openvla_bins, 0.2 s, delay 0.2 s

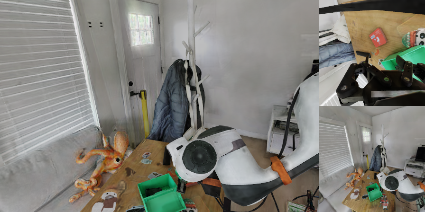R 93 260 673, 5 45 89, -28 86 -42, 80. Camera 597, -6 -93 -36

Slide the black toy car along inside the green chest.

118 129 127 112 145 144 230
